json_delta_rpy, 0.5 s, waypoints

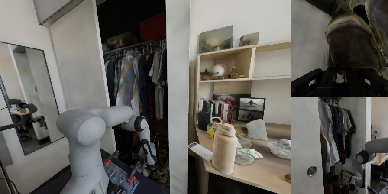R 576 -114 -378, 45 -52 -72, 75 66 -1, 8. Camera -133 -413 494, 84 52 -17, 52 -85 -7

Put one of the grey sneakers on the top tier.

{"arm": {"position": {"x": -33.3, "y": 8.9, "z": 24.5}, "rotation": {"roll": -0.6, "pitch": -2.8, "yaw": -0.1}, "grip": 0.00}}
